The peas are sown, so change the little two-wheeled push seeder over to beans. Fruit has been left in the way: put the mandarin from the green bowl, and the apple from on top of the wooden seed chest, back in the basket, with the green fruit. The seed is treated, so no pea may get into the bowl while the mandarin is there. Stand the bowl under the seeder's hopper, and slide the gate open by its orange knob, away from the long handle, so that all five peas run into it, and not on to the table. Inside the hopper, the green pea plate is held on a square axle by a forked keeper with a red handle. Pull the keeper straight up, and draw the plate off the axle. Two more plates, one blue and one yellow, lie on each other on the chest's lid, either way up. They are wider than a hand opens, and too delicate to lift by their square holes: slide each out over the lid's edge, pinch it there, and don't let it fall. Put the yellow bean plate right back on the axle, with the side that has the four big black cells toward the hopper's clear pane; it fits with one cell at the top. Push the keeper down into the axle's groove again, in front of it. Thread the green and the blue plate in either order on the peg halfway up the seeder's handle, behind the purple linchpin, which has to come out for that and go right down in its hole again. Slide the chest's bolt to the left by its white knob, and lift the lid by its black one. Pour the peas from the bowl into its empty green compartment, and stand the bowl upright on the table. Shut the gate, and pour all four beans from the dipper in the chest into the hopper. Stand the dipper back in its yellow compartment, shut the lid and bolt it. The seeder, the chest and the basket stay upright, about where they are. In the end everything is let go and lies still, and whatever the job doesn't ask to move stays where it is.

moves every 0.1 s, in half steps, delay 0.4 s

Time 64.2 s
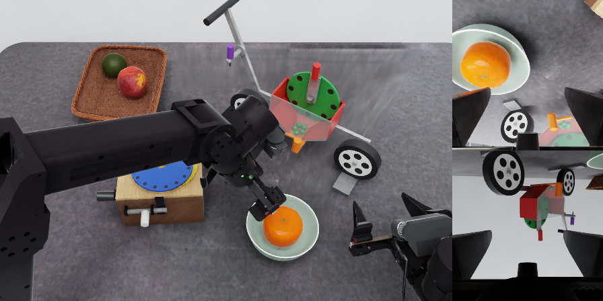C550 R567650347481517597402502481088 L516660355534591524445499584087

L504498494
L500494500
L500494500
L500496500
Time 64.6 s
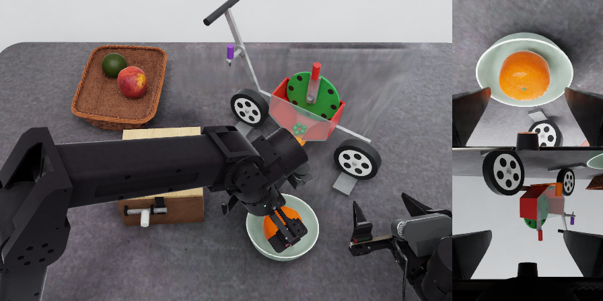C550 R567650347481517597402502481088 L523665345532593519449500586087

L500496500
L500496500
hold
L500496500
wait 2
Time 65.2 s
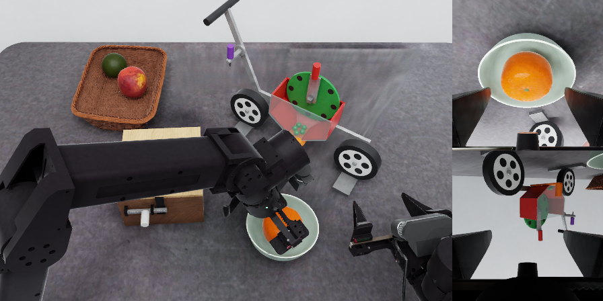C550 R567650347481517597402502481088 L523665345532593519449500586087

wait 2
L508516503
L514530507
L517540508
L515542509
L511526506
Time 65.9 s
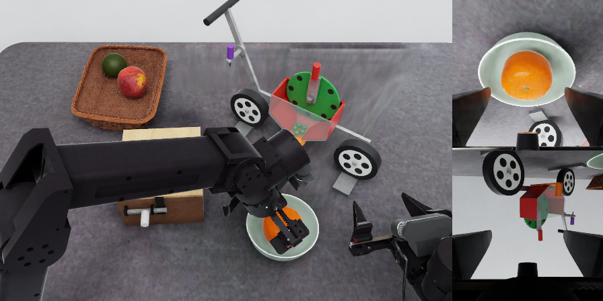C550 R567650347481517597402502481088 L523665345533593519448500586087

L509524505
L509524505
L509526505
L506520504
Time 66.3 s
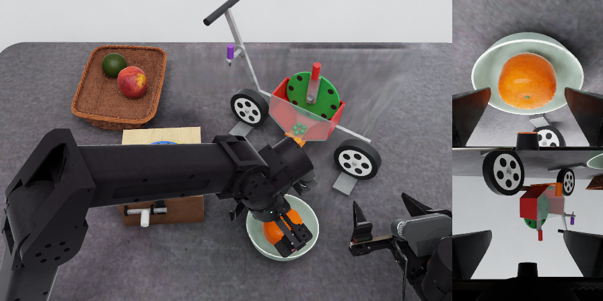C550 R567650347481517597402502481088 L526671346533593519449500586087

L504518505
L506518504
L506520504
L504520505
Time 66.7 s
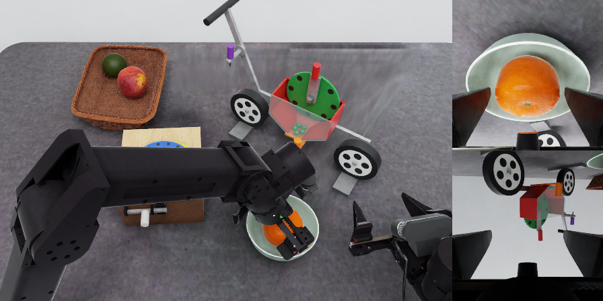C550 R567650347481517597402502481088 L527674347533593519449500586087

L504516505
L503512503500500500492
L501508502500500500492
L501506502500500500484
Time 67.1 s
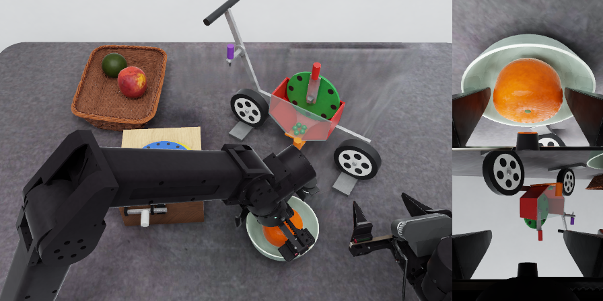C550 R567650347481517597402502481088 L528677347533593519449500586087

L500506500498500501484
L500506500498500501484
L500506500498500501484
L498506501498500501484
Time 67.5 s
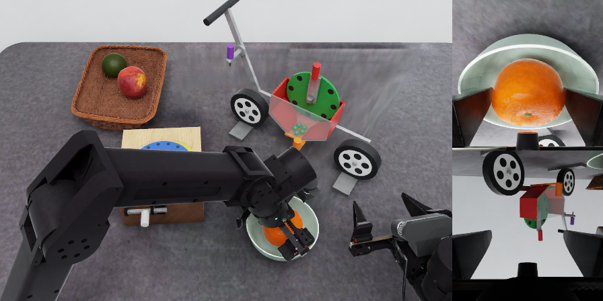C550 R567650347481517597402502481088 L528678347533592519448500586078

L498504501498500501492
L498504501500500500492
L497502499500500500492
L500502500
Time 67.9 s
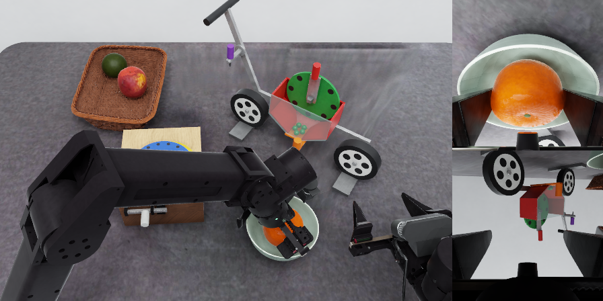C550 R567650347481517597402502481088 L529678348533592519448500586072

hold
hold
L497474499
L498448501
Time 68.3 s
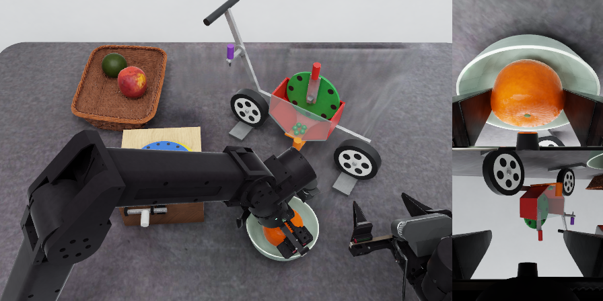C550 R567650347481517597402502481088 L529678348533592519448501586072

L495434502
L494432507502496499490
L491446509
L489456509498494501490
L481454517498490501490
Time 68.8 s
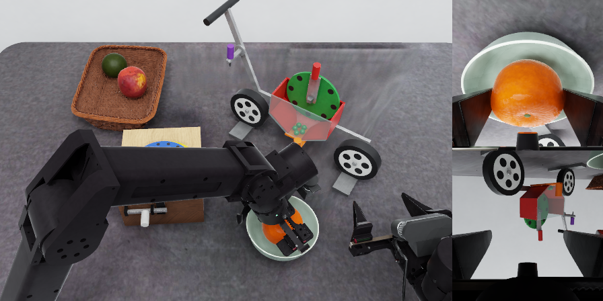C550 R567650347481517597402502481088 L528674348532593518448501586072

L477446523500486500490
L454432545500480500490
L433424561500476500490
L411428579502470499490
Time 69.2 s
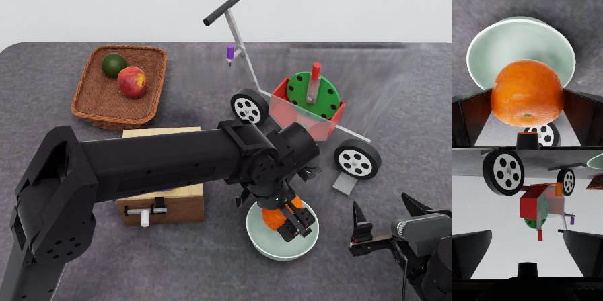C550 R567650347481517597402502481088 L526665350531593519446501584072

L400436584503470501490
L394450587503472501490
L389460591504474500490
L389472591506476499490
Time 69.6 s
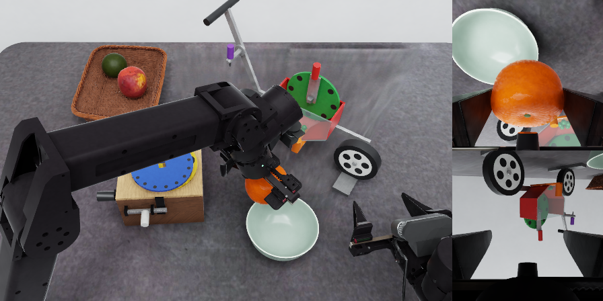C550 R567650347481517597402502481088 L517654359528593522435501576072

L391478590505476498490
L393486589505478498490
L396494590507478497490
L397508592507480497490
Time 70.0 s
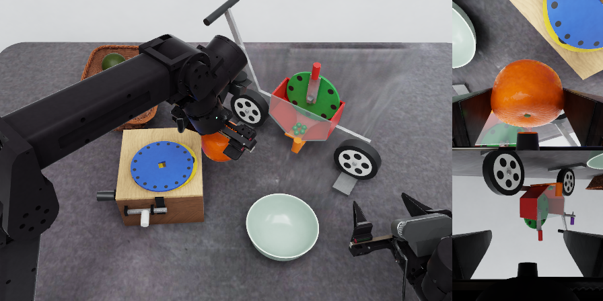C550 R567650347481517597402502481088 L496646377522593529421500561072

L397512594507480497490
L398518596509478496490
L400524595509478496490
L404534593509476496490
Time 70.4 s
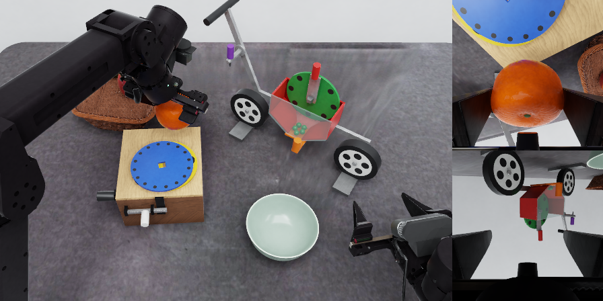C550 R567650347481517597402502481088 L474645395517592535411499546072

L406540593509476496490
L415548588509474496490
L421554583508474494490
L447556563506478495490
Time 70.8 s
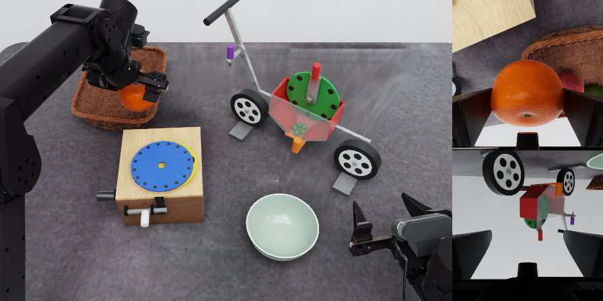C550 R567650347481517597402502481088 L452651413512591540405499530072

L464558547507482497490
L487556530505488498490
L495558522506492499490
L498546514
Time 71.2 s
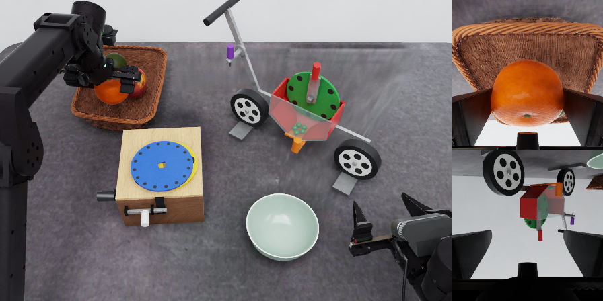C550 R567650347481517597402502481088 L435663428506589544401500514072

L499534512
L499512512504500500514
L500500511504500500514
L501498506502500499510
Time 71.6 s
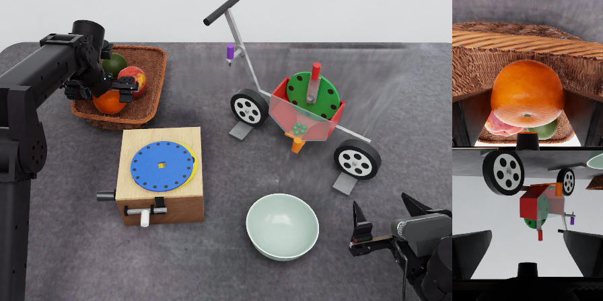C550 R567650347481517597402502481088 L432675432504589545400501507072

L501496506
L500496504
hold
hold
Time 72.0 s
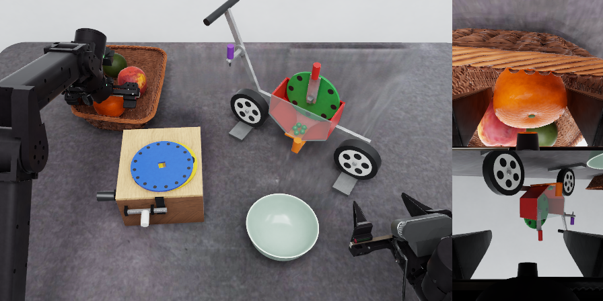C550 R567650347481517597402502481088 L432678432503589546400501506084

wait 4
R479506503494492496460 L501478487
R460512505490486491460 L499454474
R430516505481480482460 L501424458
R412516504474480476477 L502406451504502500500
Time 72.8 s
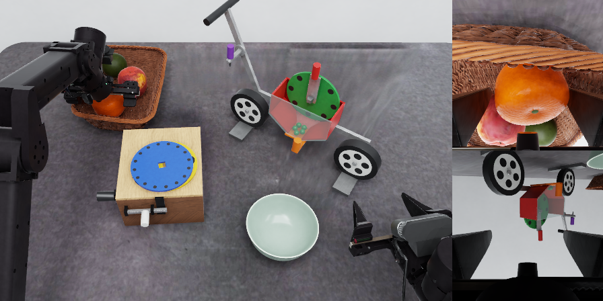C550 R567650347481517597402502481088 L431678433503588547400501506085

R401518498467486471490 L519416424508506499492
R401520494463494471500 L535430401514510498492
R404524486458504469500 L548434391524514496484
R407532478452510467500 L551430394532518494484
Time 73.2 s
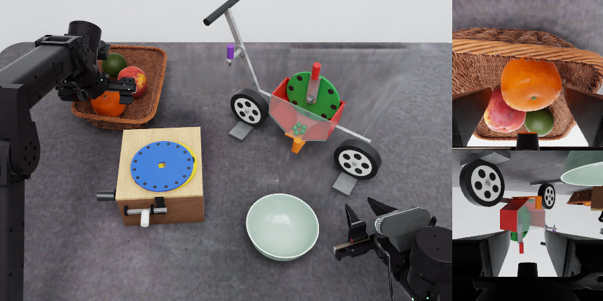C550 R556654347471530591405506468038 L431669427503588547400501506085

R414536470450518467500 L548430397538518492484
R421538465450522467500 L548432397541520493484
R437540467456522471500 L543440406537518494484
R449540468464522474500 L540444419532514494485
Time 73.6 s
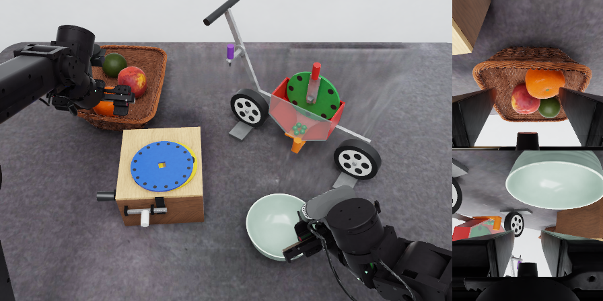C550 R534657345473558577411515458032 L437657407508584553401502512070

R468538477477516482500 L529456441523510497491
R480534485486512489500 L519464459514504498500
R495520494494508492500 L507478482509500500500
R500510496 L501490493
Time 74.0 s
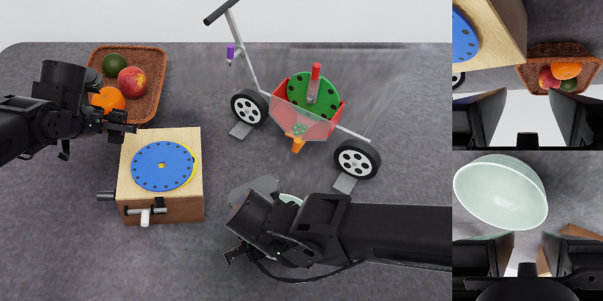C550 R517663340494582558410521461032 L446647386519571568403502524046

R505504498 L497494499
R506504499 L498492501
R506504499 L498490501
R506504499 L498490501
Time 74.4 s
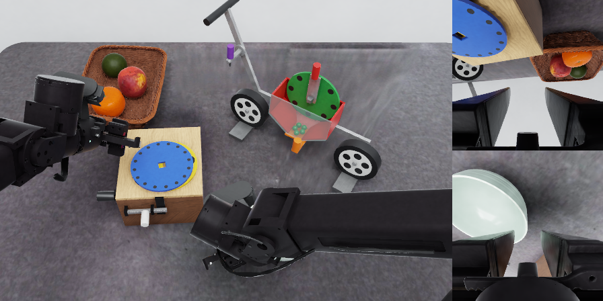C550 R512668337502586551409523464032 L450642379523565572404501529041

R504502500 L498492501
L500496500
hold
hold
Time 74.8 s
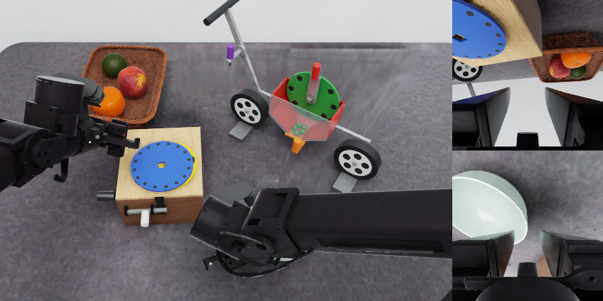C550 R513668337503586550409523465032 L449642379522565573404501528041

hold
hold
R502514510
R502526519
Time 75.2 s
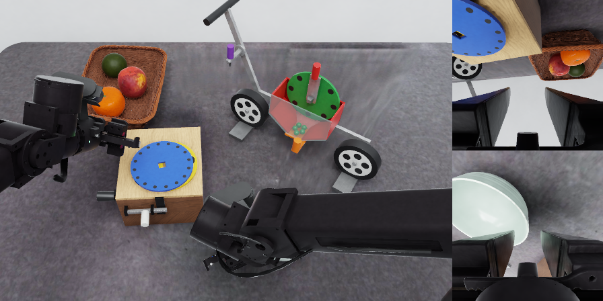C550 R513668337504586550409524465032 L449641379522564573404501528041

R503524516502500499500
R499520512
R499520512
R499520513
R500514511
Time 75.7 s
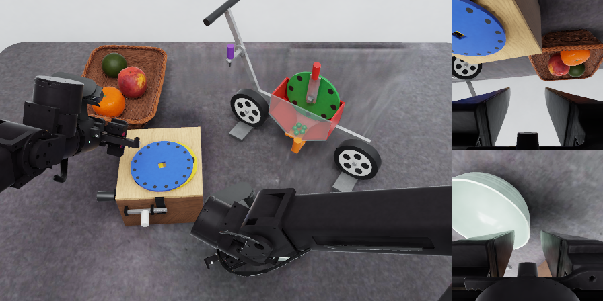C550 R514671339504586551409525466032 L449641379522564573404501528041

R499512507
R499514507
R500516509
R500516509
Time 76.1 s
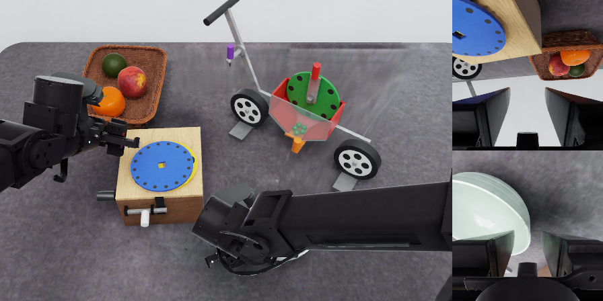C550 R514674341505586551409525466032 L449641379522564573404501528041

R498514505
R499508503499498503467
R500504500499498503467
R499502498498498501482
